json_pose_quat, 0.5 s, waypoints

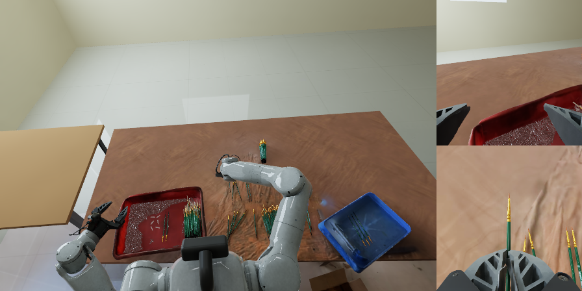R 545 -122 81, 42 -3 -91, -5 -100 0, 4. L 357 409 217, 89 -35 -28, -37 -93 -1, 79. Camera -120 -42 1152, 65 -3 -76, -8 -100 -3
{"right": {"position": [0.545, -0.122, 0.081], "rotation": [0.008, 0.976, -0.024, 0.214], "gripper": 0.004}, "left": {"position": [0.357, 0.409, 0.217], "rotation": [0.109, 0.786, -0.153, 0.589], "gripper": 0.079}}

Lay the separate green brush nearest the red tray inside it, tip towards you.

{"right": {"position": [0.548, -0.125, 0.149], "rotation": [-0.036, 0.962, 0.166, 0.214], "gripper": 0.000}}
